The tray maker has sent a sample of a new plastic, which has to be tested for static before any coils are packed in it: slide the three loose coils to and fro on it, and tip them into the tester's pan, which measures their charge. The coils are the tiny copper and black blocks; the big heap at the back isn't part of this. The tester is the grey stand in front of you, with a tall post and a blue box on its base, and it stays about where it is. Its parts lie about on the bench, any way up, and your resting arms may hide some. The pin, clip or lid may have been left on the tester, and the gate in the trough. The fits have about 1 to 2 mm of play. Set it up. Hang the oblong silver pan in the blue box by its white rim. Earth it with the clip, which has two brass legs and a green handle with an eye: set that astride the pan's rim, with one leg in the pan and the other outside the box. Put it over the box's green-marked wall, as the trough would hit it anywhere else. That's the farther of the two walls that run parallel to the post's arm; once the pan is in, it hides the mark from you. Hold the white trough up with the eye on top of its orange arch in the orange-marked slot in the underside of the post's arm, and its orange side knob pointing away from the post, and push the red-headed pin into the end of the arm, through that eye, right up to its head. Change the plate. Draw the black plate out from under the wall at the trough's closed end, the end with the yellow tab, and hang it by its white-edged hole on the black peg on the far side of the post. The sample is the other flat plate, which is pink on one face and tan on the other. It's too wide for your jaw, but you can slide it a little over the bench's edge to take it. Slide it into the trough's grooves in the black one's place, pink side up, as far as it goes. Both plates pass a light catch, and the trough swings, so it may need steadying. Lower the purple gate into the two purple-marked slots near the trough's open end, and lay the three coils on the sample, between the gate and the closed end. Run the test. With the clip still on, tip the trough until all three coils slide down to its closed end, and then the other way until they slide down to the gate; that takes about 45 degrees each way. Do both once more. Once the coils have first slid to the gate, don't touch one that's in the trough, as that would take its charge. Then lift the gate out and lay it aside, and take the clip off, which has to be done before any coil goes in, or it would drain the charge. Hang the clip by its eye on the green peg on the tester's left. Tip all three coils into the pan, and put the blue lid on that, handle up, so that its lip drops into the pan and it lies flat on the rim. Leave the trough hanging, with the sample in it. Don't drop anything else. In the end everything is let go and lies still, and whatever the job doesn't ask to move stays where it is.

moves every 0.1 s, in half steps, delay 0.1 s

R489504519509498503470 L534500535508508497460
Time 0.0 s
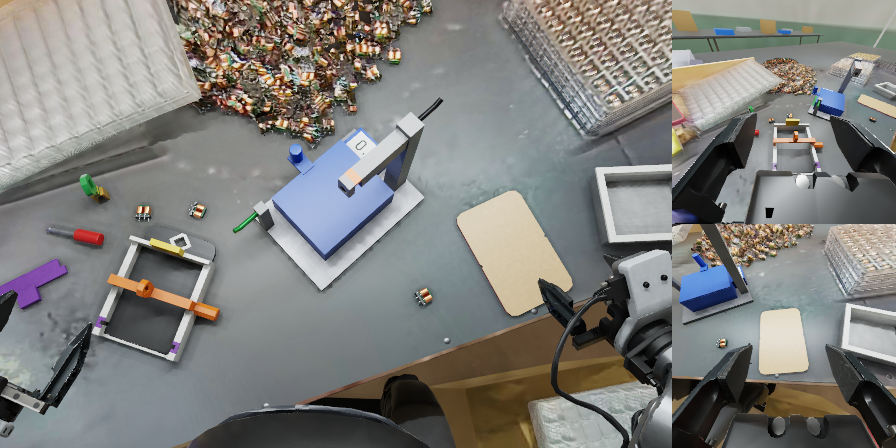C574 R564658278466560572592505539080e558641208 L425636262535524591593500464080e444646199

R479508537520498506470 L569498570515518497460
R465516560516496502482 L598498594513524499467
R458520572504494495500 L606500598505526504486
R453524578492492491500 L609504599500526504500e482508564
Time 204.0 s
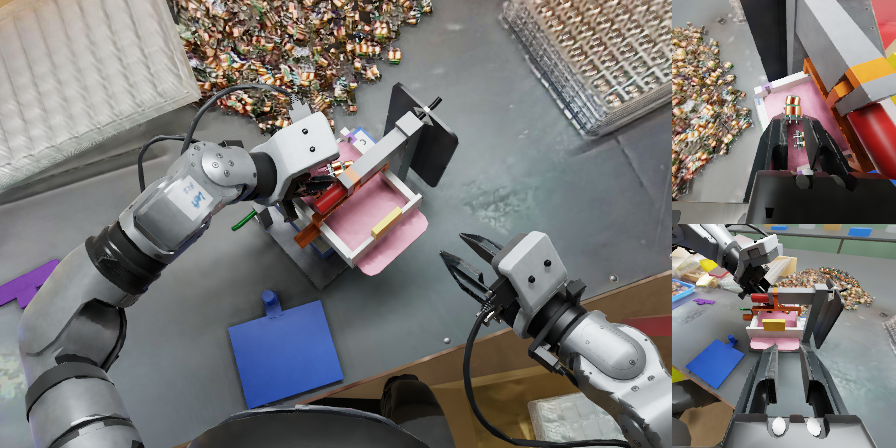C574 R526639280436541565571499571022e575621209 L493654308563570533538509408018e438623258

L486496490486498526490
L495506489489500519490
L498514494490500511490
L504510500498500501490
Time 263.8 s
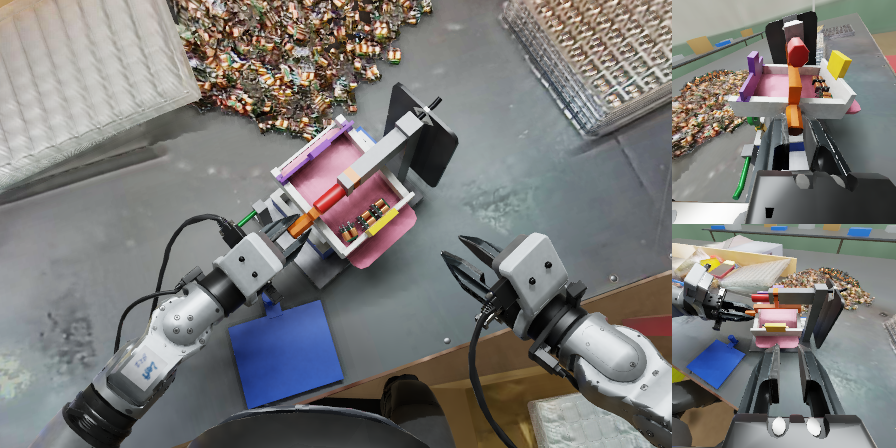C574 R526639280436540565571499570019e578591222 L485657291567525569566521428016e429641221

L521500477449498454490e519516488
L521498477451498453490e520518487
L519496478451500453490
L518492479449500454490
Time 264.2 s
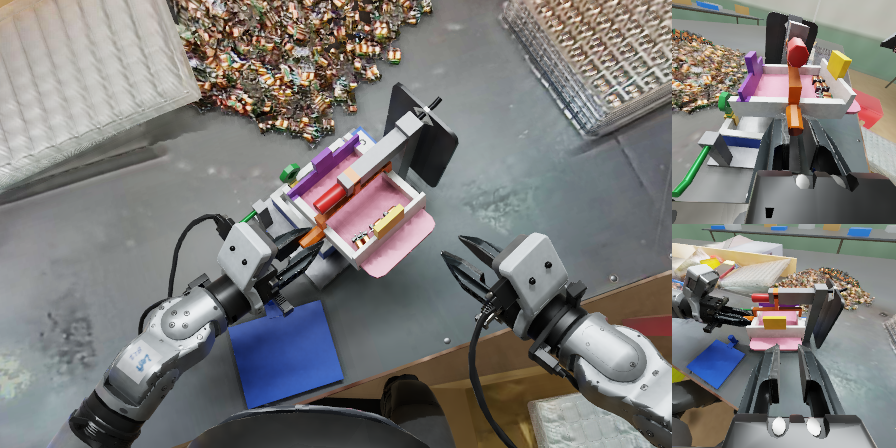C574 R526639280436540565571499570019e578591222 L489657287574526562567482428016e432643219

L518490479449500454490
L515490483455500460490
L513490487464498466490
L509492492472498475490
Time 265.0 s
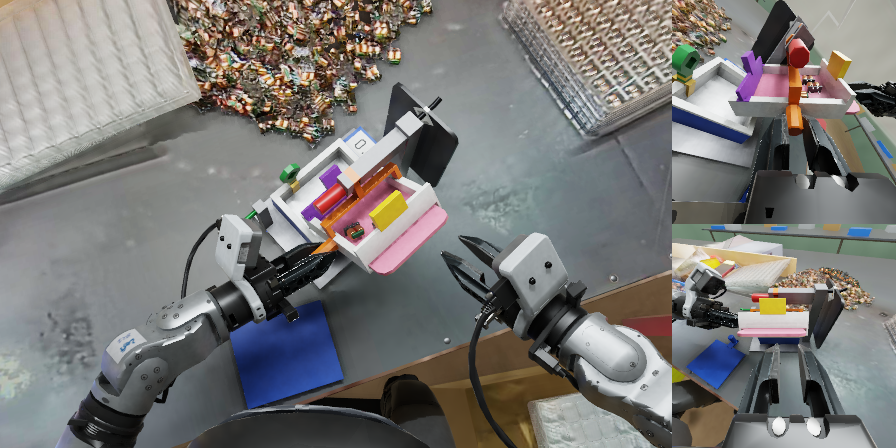C574 R526639280436540565571499570019e578591222 L493655283581521554554438443016e434645219

L507494496483500485490
L505496497487500487490
L503498498492500491490
L503500498495500496490
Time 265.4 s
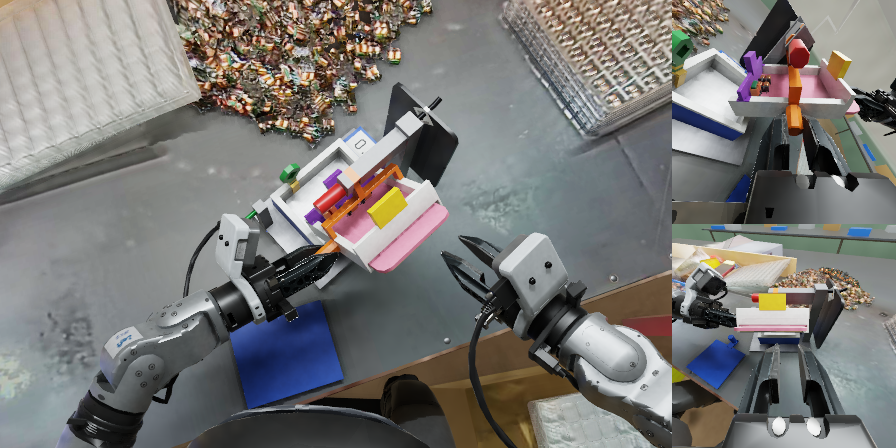C574 R526639280436540565571499570019e578591222 L493655282583520553550431447016e434645219

hold
hold
L498506504514500510490
L494512509530498524490
L490518514544500538490
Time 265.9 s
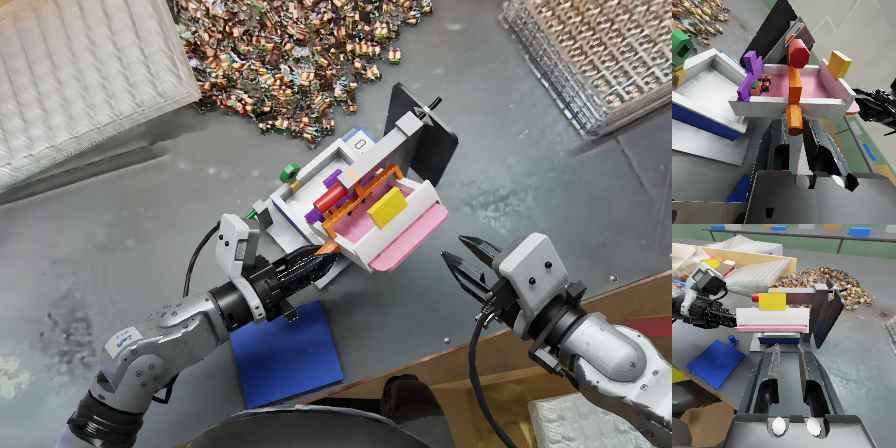C574 R526639280436540565571499570019e578591222 L493655282583520553550432447016e434645219

L486518516546500542490
L485514517547500544490
L484512520547500544490
L484510520547500544490
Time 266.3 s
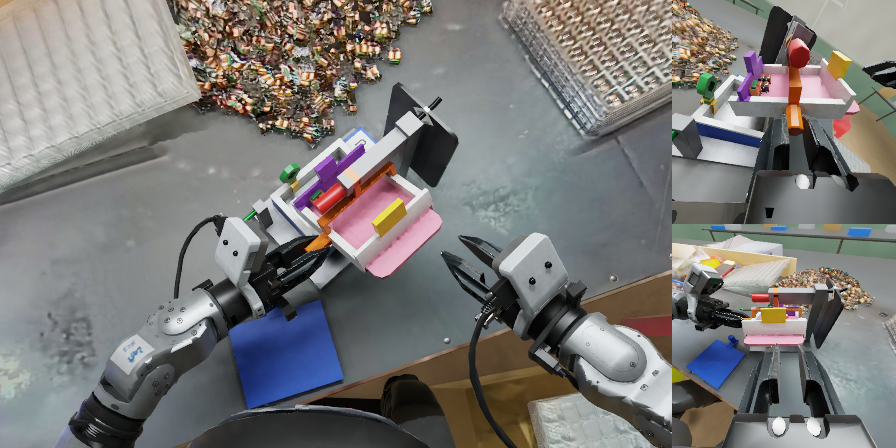C574 R526639280436540565571499570019e578591222 L490657286577524560564465432016e433644219

L482508521547500544490
L482504521547500544490
L481500522548500545490
L481498522548500545490
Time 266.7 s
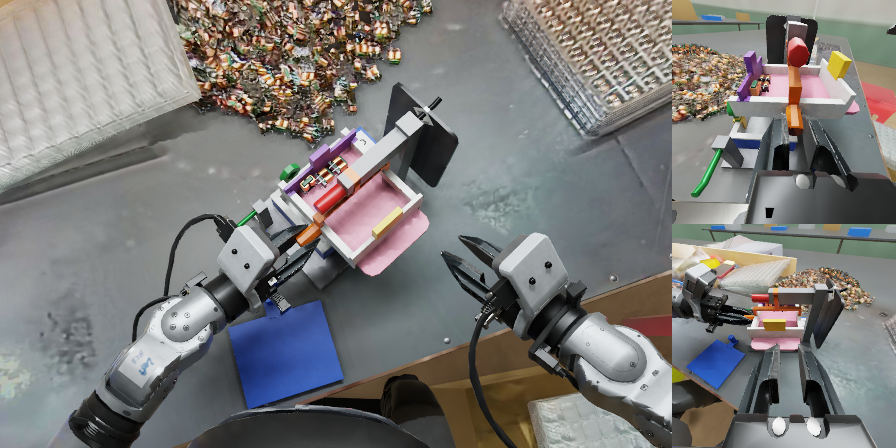C574 R526639280436540565571499570019e578591222 L487657289570526566568502427016e431642219

L481496522548502545490
L482492521547502544490
L482490521547500544490e498498504
L486490516541500538490e500500500
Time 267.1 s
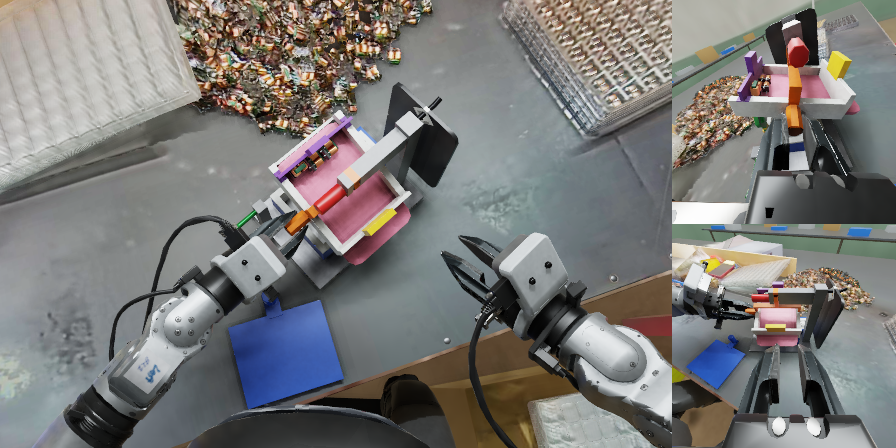C574 R526639280436540565571499570019e578591222 L483656293564524573562539432016e429641221

L490490514534500531490
L492492510524502523490
L494492506518502517490
L496494505516500514490
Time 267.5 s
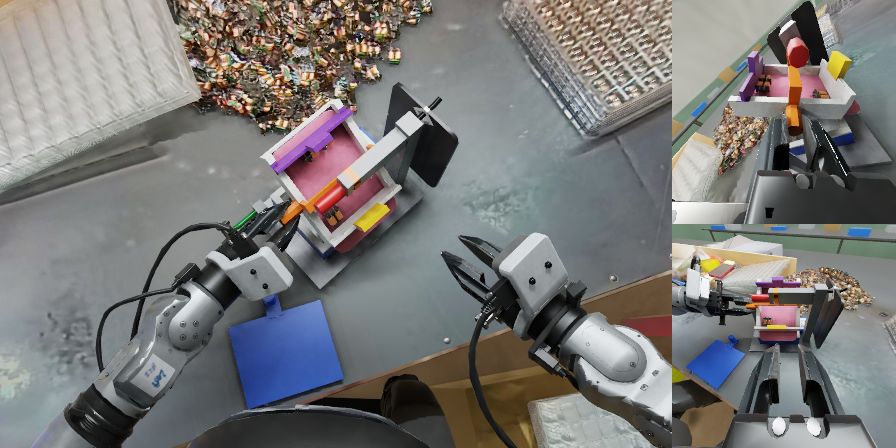C574 R526639280436540565571499570019e578591222 L481654295560521577554561441016e429640221

L496494505515500512490
L496492505515500512490
L496492505516500514490
L498494504511500510490
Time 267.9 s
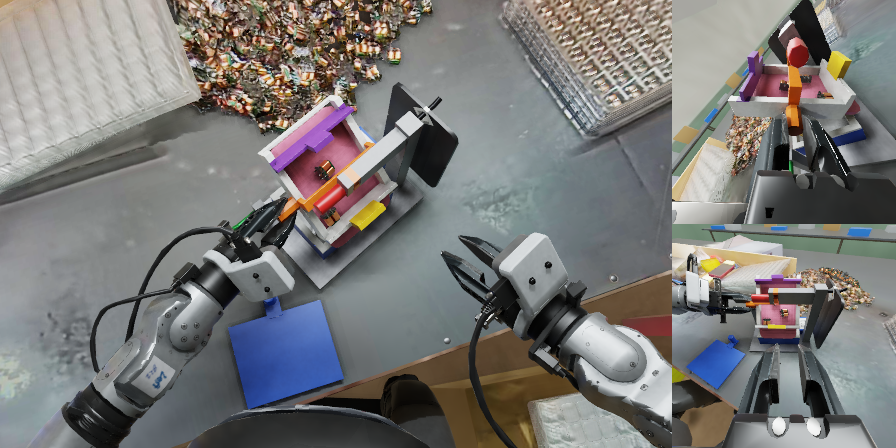C574 R526639280436540565571499570019e578591222 L481653296559519579549569447016e429640221

L501496502506502506490
hold
hold
hold
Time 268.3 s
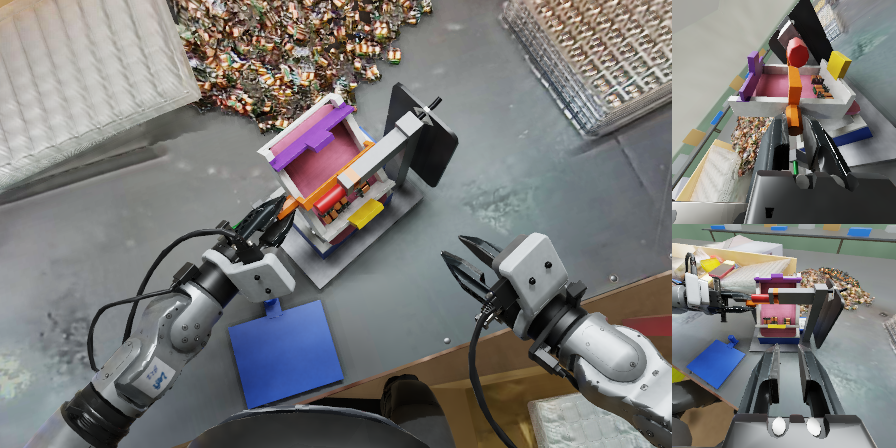C574 R526639280436540565571499570019e578591222 L480652296558518579547572449016e428640222

L505504497486500485490
L508512490470500472490
L514516484456500457490
L515516483452498455490
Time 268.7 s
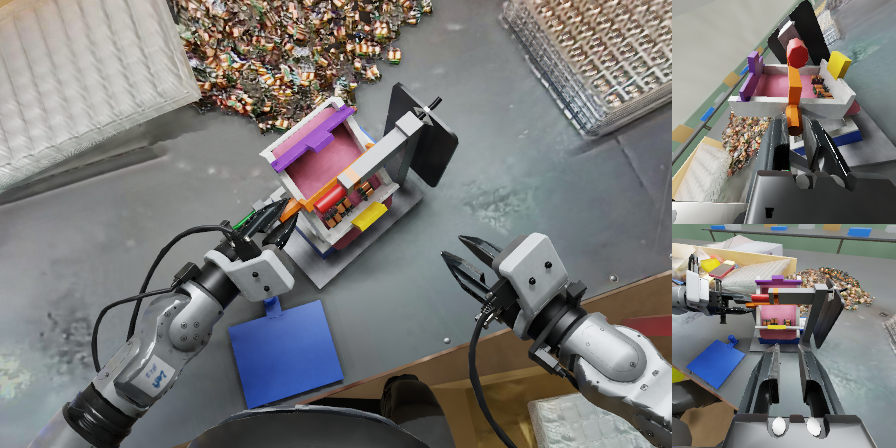C574 R526639280436540565571499570019e578591222 L481654295560521577553562442016e429640221

L519514481452498455490
L518512479452500455490
L518510479452500455490
L519508478450500456490
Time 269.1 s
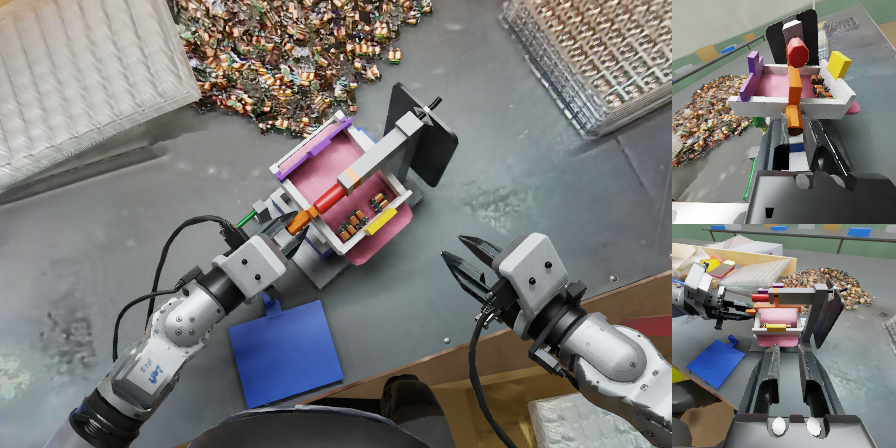C574 R526639280436540565571499570019e578591222 L484656292566525571565529430016e431642220

L519504478449498454490
L518502476449498454490
L518498476449498454490
L518496476450500456490e522516490
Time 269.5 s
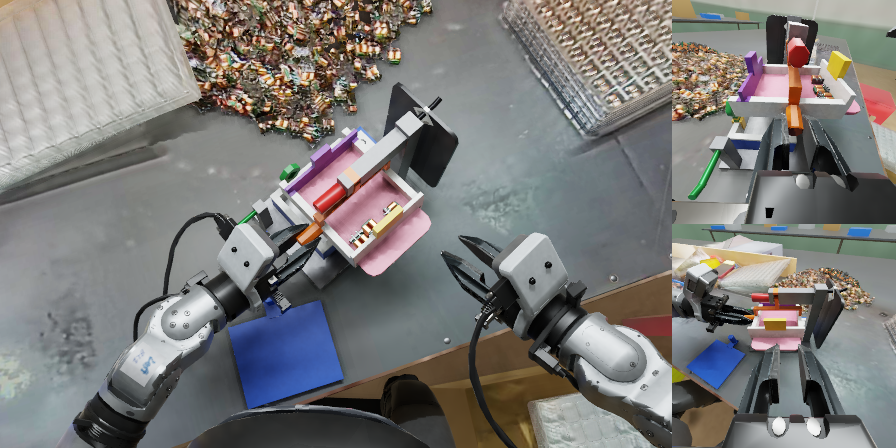C574 R526639280436540565571499570019e578591222 L488657288572526564568491427016e434644219

L519494478450500456490e523516492
L518492479450500456490
L514490481457500463490
L512490485465500468490
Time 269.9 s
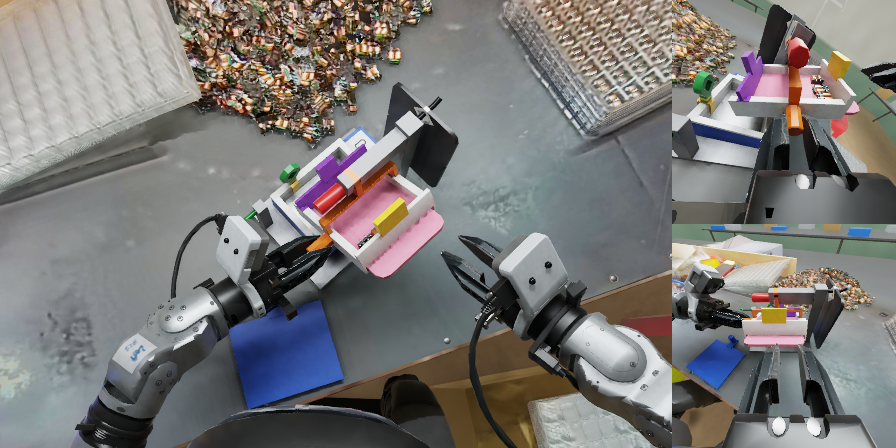C574 R526639280436540565571499570019e578591222 L491657285579523557561455434016e437647218

L508492490475500476490
L508494490480500480490
L506496491483500485490
L507496493483500485490
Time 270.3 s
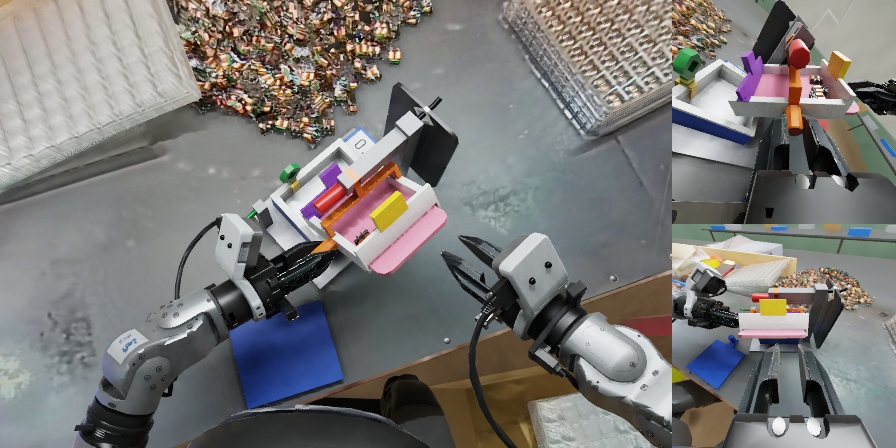C574 R526639280436540565571499570019e578591222 L492655283581521554555440442016e438647218

L506496494483500485490
L506494494483500485490
L506496494488500489490
L504498495493500493490
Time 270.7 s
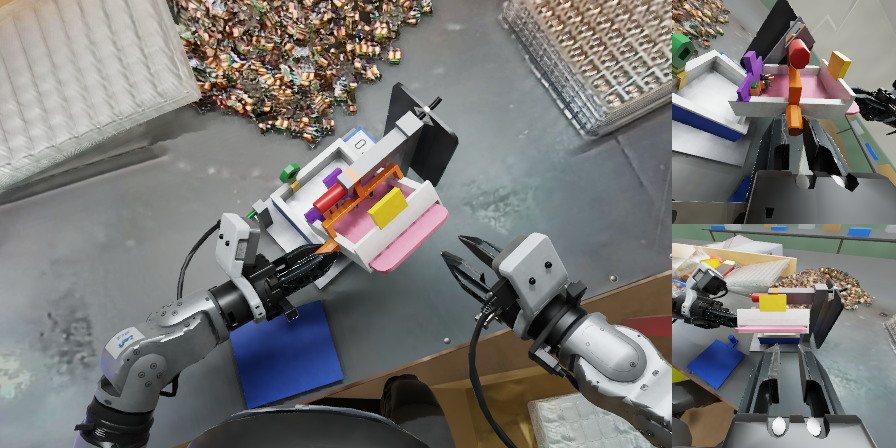C574 R526639280436540565571499570019e578591222 L493655282583520553550432447016e439648218

hold
hold
hold
hold
L498506504515500512490
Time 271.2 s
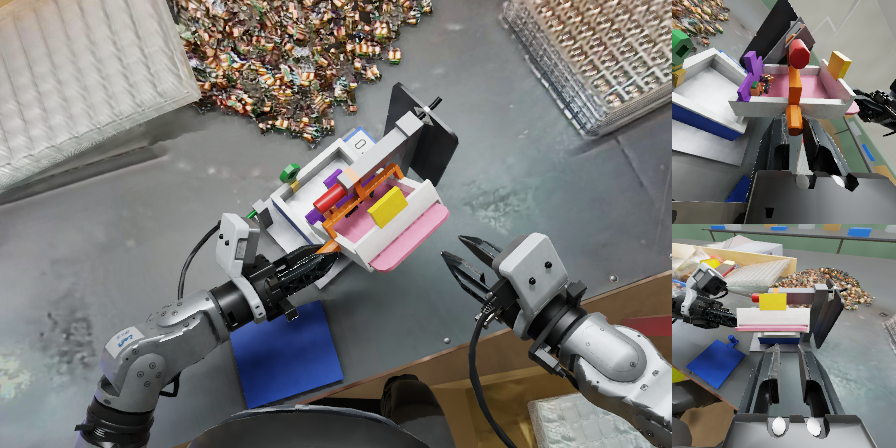C574 R526639280436540565571499570019e578591222 L493654282583519553550431447016e439648218

L493514507532500527490
L487518513546500542490
L485516517549500547490
L484514520550500549490
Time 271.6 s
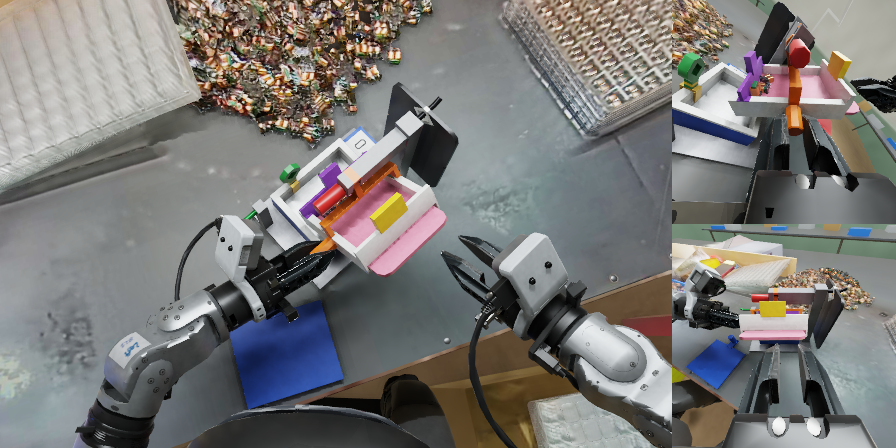C574 R526639280436540565571499570019e578591222 L492656284580522556559448438016e438647217

L482512521550500549490
L481508522552500547490
L481506522552500547490
L481502522552500547490
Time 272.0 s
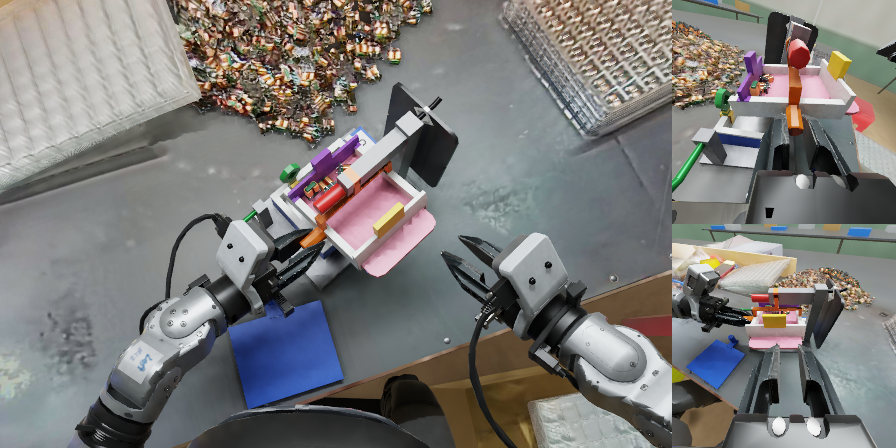C574 R526639280436540565571499570019e578591222 L488657288573525563568485428016e435645218

L481500522550502549490
L481496519543502541490
L485494517537500536490
L489494512528500525490
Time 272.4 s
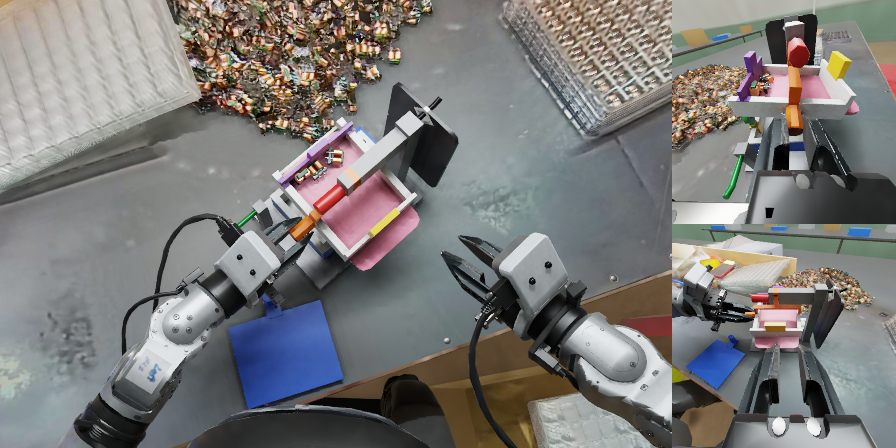C574 R526639280436540565571499570019e578591222 L485657291567525570566521428016e433644218

L492494510520500520490
L495496508513500513490
L498498504507500507490e504504500
L499498503505500504490
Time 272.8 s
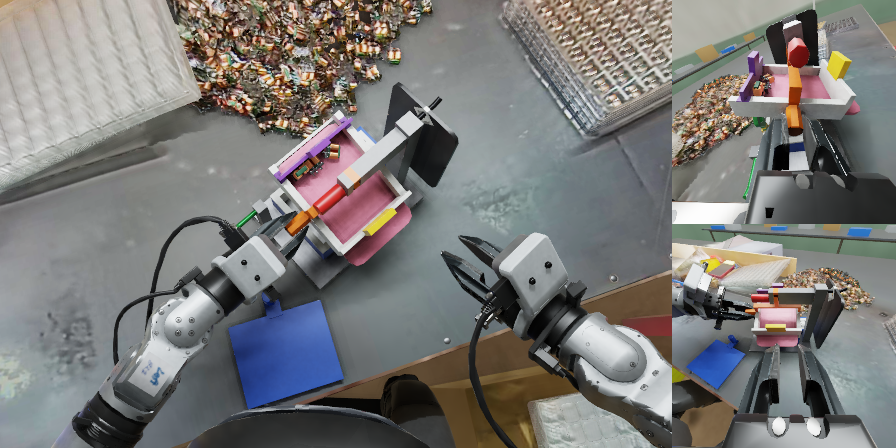C574 R526639280436540565571499570019e578591222 L484656292565524572564534431016e432643219

hold
hold
hold
hold
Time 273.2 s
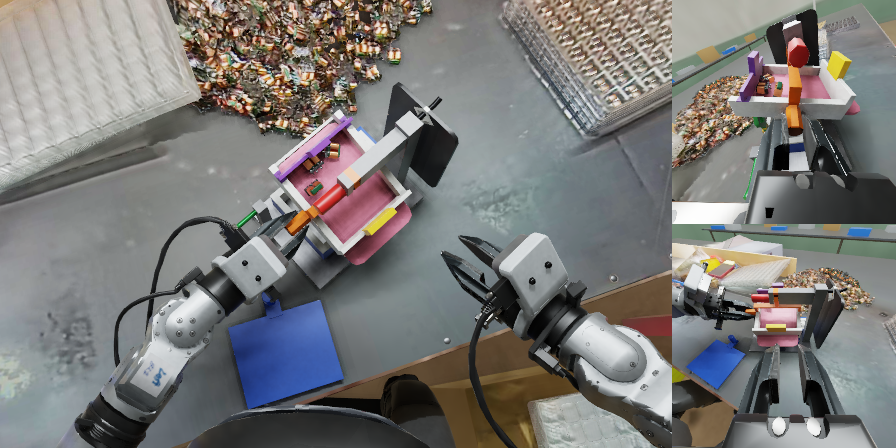C574 R526639280436540565571499570019e578591222 L484656293564524573564535432016e433644218

hold
hold
hold
L502500496490502492490
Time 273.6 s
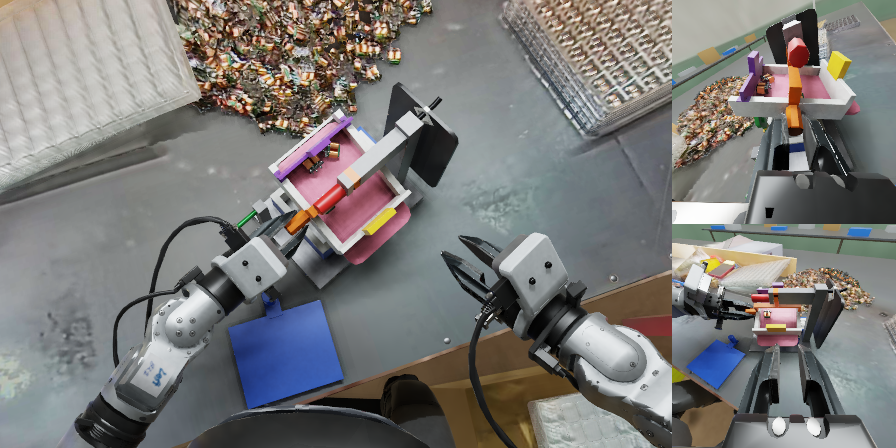C574 R526639280436540565571499570019e578591222 L484656293564524573564536432016e433644218

L506502491481502481490
L510504489475500476490
L510504489475500476490
L508502490478500481490
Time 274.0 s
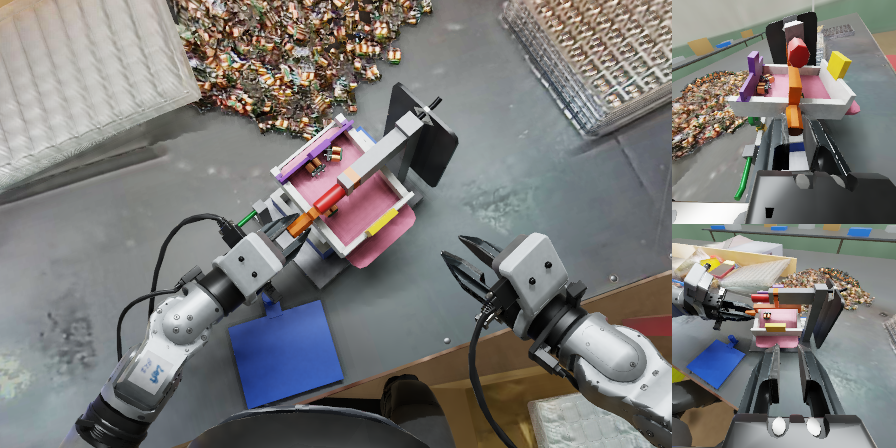C574 R526639280436540565571499570019e578591222 L485657292567525570566524429016e434644218

L508502490479500482490
L508502490479498482490
L508502490480498480490
L505500492486500485490
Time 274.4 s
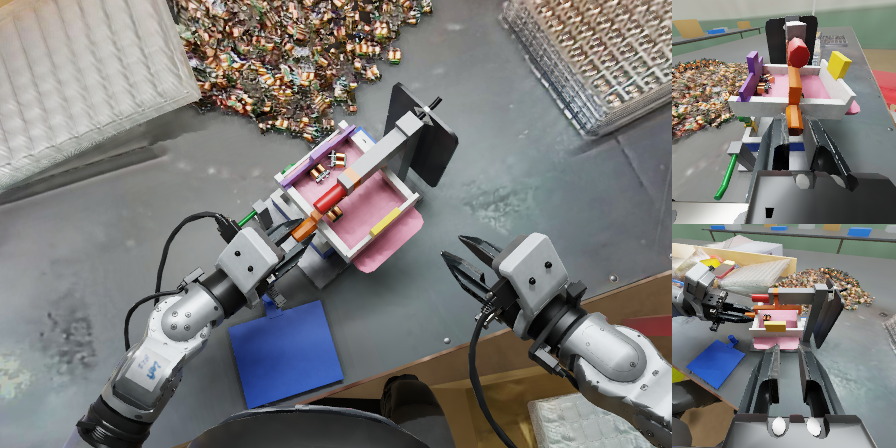C574 R526639280436540565571499570019e578591222 L486657290569526567567509427016e434645218

L501500494492500491490
hold
hold
hold
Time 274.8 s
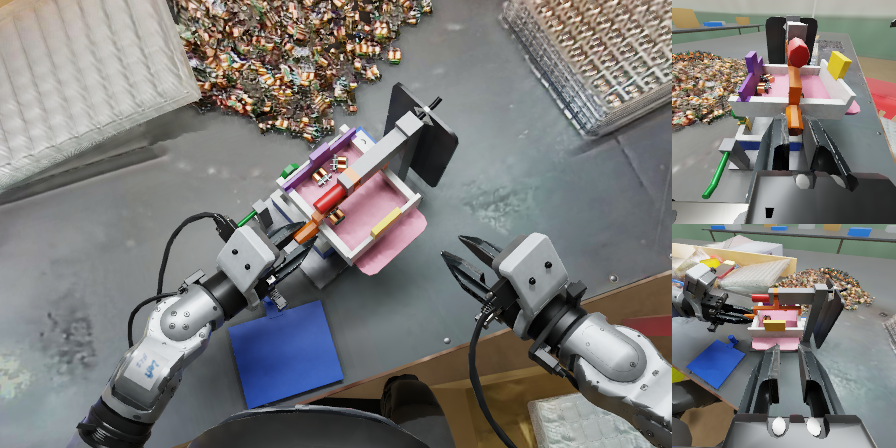C574 R526639280436540565571499570019e578591222 L486657290571526566568503426016e435645218

hold
R496504500510498508539 L500500500499498498519
R493508500521498515539 L500500500500498500519
R493514500529498519526 L490494488500500500515
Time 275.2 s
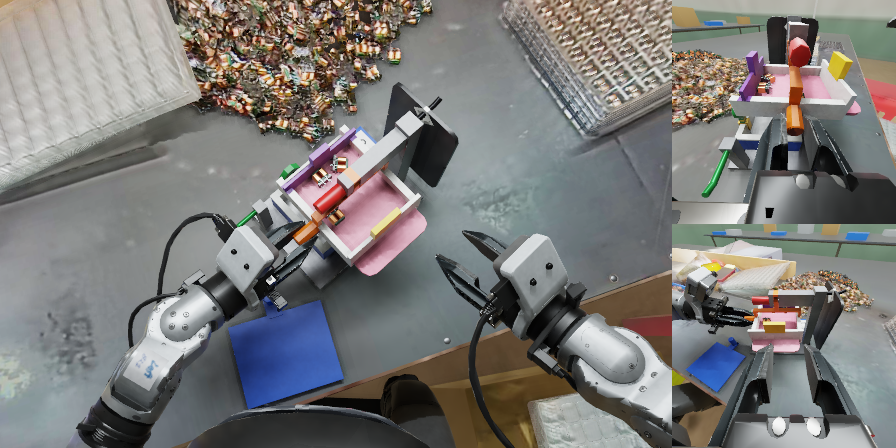C574 R526639280435535567572500570042e578595221 L486657290570526567568502427025e435645217

R493518497531498516506 L481490474
R492514498532498517500 L471486466
R489514498534496519500 L471480469
R488514496534496519500 L470434472506502494500
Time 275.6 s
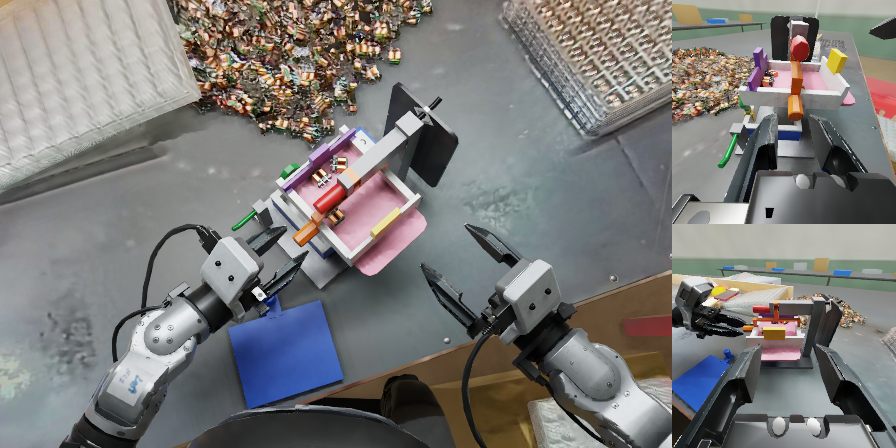C574 R524642281432514572572496569058e578613215 L481657286569527567569502428033e432642213

R487516494534498519500 L469388475511502491500
R484520494534500519500 L473372503503502498500
R482522495534500519500 L477382531493500507500
R478530495530498521500 L500450574476500525500
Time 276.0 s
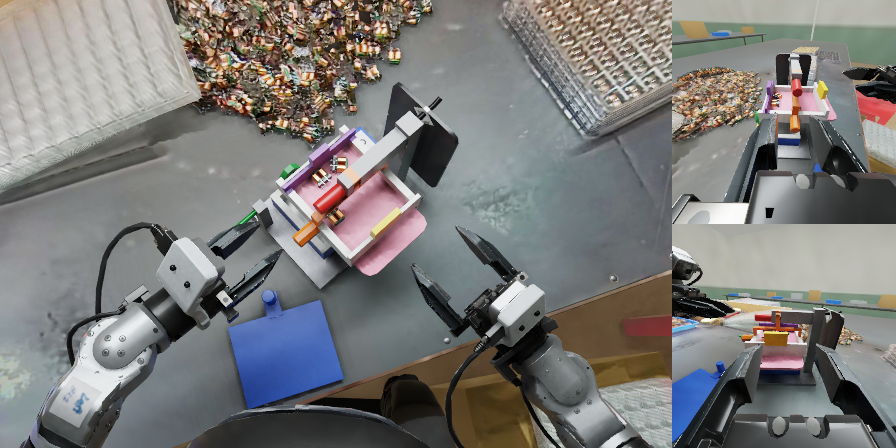C574 R522645281433490573574492567058e571629212 L476639285570522568569505428033e427636214

R477534494525494524500 L519516597459498536500
R477534494515492524500 L528568591453496537500
R481532493509492521500 L524592568452496533500
R481514503504494514500 L518584539468496521500
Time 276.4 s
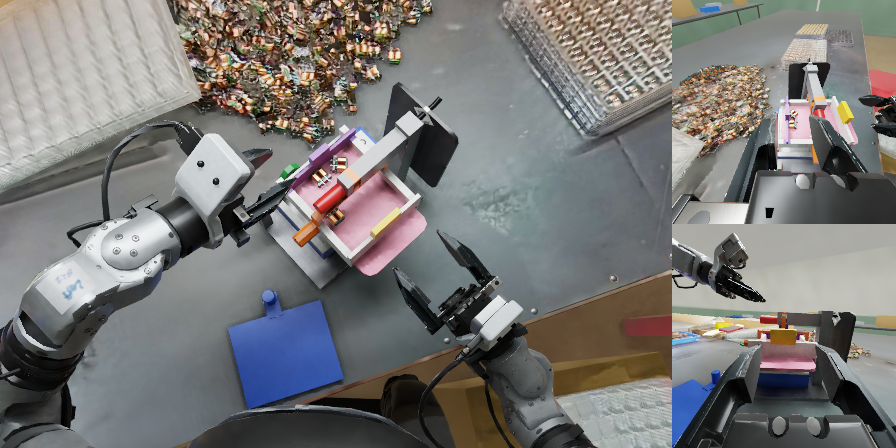C574 R518650281434471569573493568058e560641215 L481634301565543562567506426033e426629241

R475500513503496508500 L513558532484496512500
R475490516 L507534526494494506500
R474492515 L509514525
R478494507 L502504518
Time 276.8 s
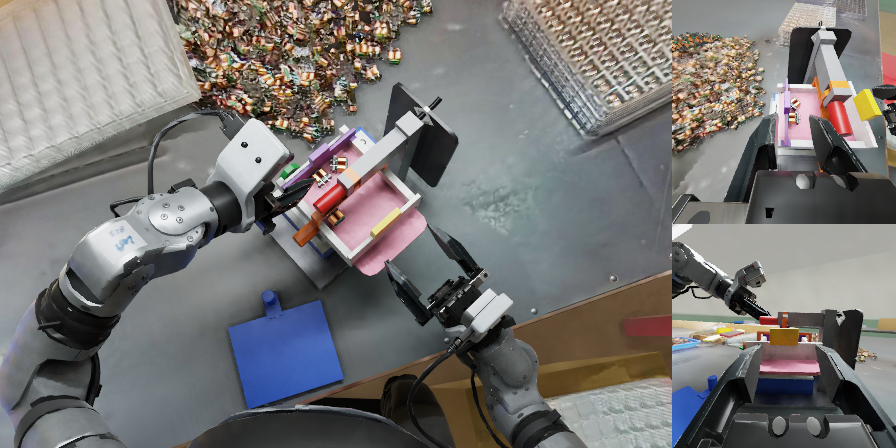C574 R516651284434467568573495568058e556644219 L485644304562554557567502426033e431630247

R484494501 L497498514
R487494499 L496494512
R489494498 L496494512
R488494496 L495494510
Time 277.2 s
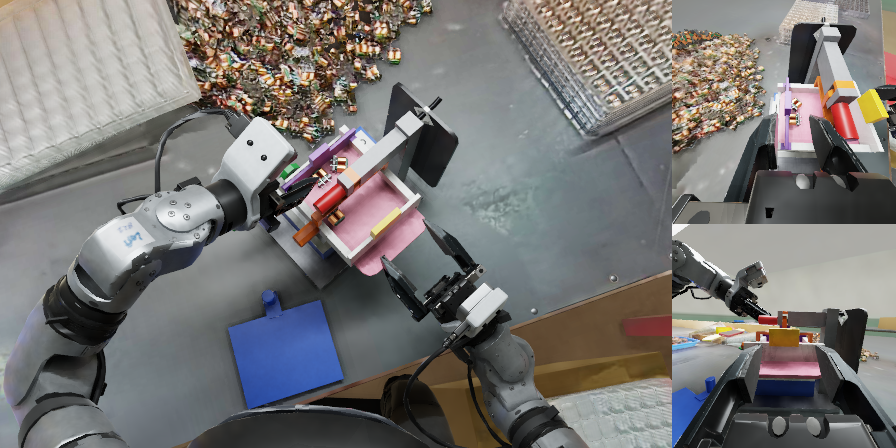C574 R515651285434468568573495568058e556644219 L485646305561555557567502426033e432630248

R489494498 L495492510
R488494496 L495492510
R488494496 L495492510
R488494496 L495492510
R489494498 L495492510
R489494498 L495492510
R491496497 L495492510
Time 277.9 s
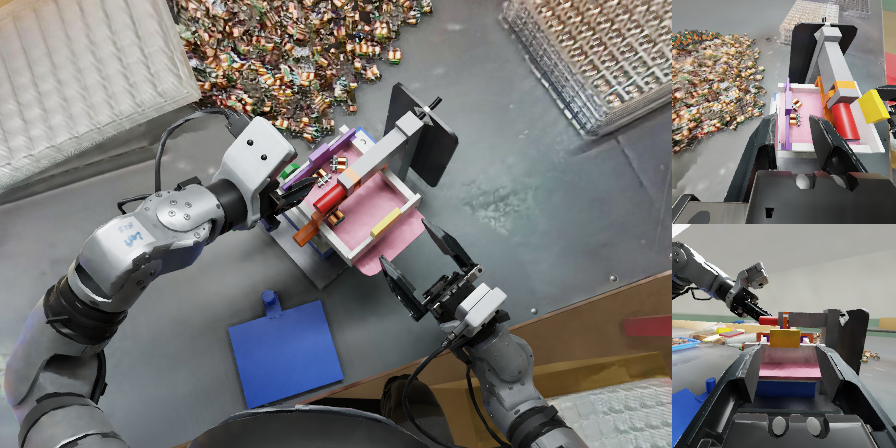C574 R514651285434467568573495569058e556644220 L485645305561555557567502426033e432630248

R493496497 L495494508
R493496497 L496496505
R493498497 L499496503
R493498497
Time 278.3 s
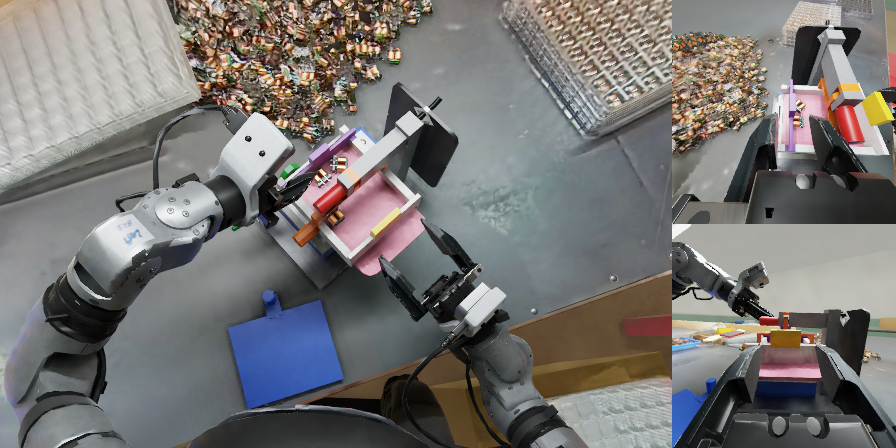C574 R514651285434467567572495569058e556644220 L485645306560554558568503427033e432630248

R493498497
R493498497
R493498497
R493498497
R493498497
R496496498
R497496499
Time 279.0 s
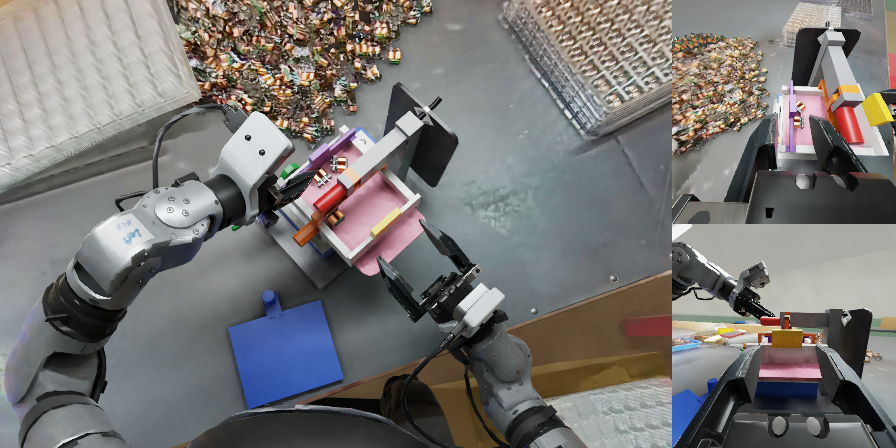C574 R514651285434467567572495569058e556644220 L485645306560554558568503427033e432630248

hold
hold
hold
R489494509 L507506507500502500494
R482490516497502499500 L513512513499502498494
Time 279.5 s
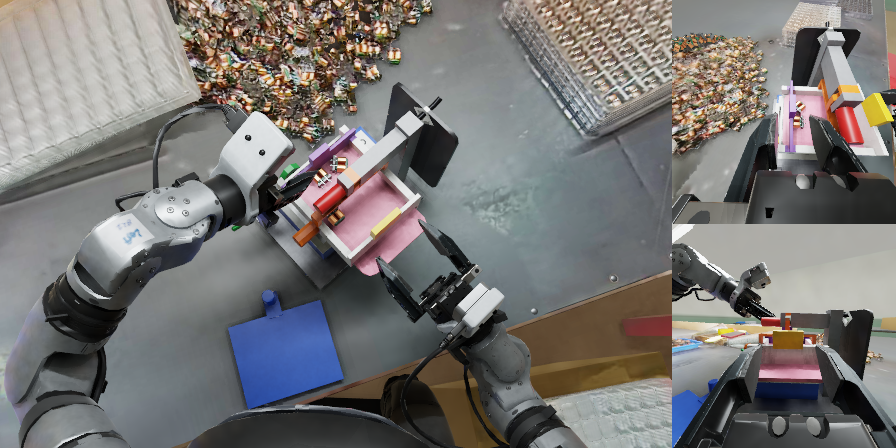C574 R513650285433467567572495569058e556644220 L485645306561554558568503427032e432630249

R482492516 L512514516
R484492512 L513516513
R488494515 L510514512
R489494512 L511512510
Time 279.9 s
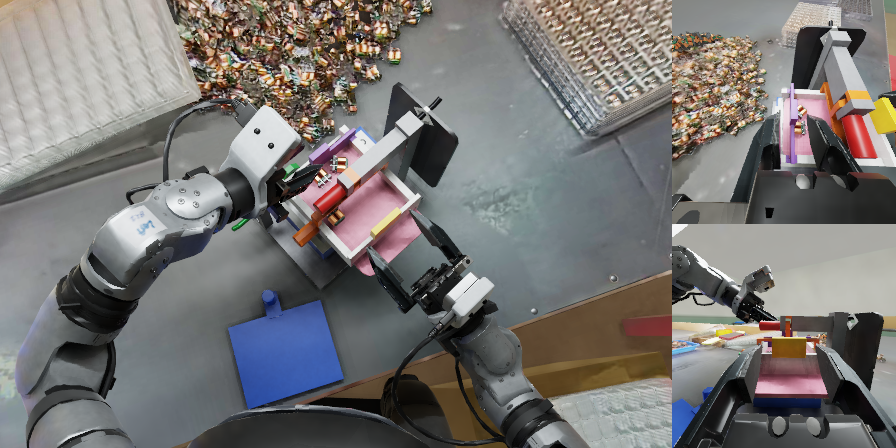C574 R511649287434467568573496569058e556644221 L487646308561554558568502426028e434630250

R490496511 L508510509
R491496508 L509508506
R491496508 L507508507
R491496508 L507508507
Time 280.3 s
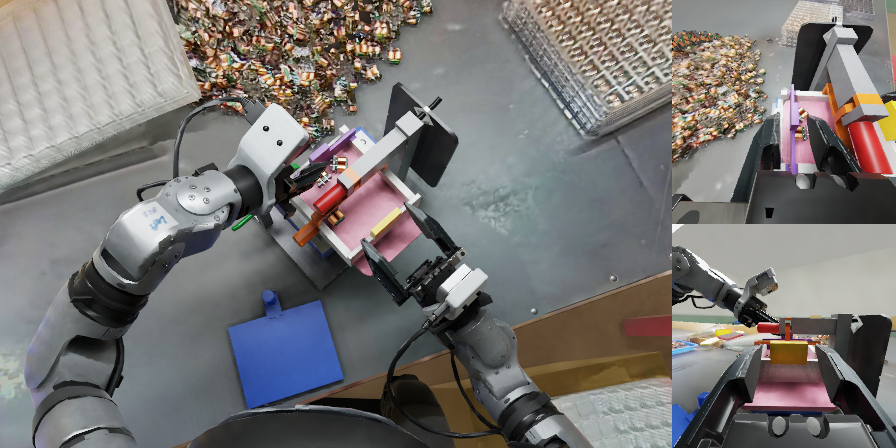C574 R509648289434468568573496569058e555644222 L489648310561554558568502426028e436631251

R491496508 L507508507
R494496506 L506504506
R495498503 L504502502
R497498502
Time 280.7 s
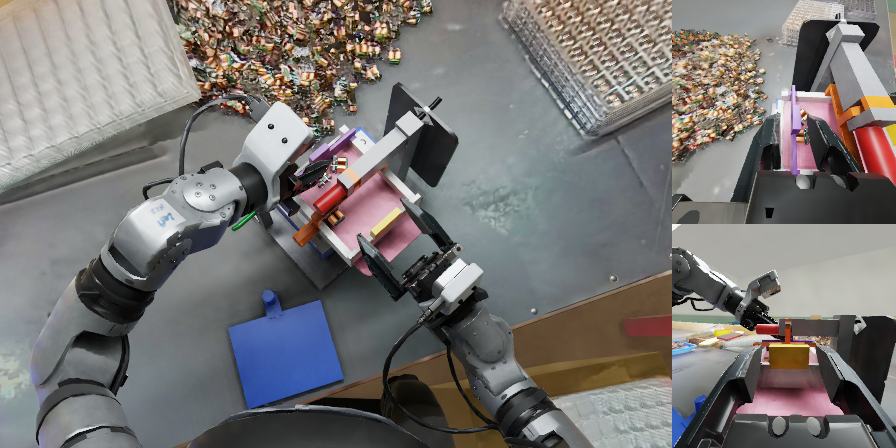C574 R508647290434468568573496569058e555644223 L490649311561554558568502427028e437631252

hold
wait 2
R500498500500500500460 L502500499501500502472
R500498500501500502460 L502500499501500502472
R500498500501500502460 L502500499500500500485
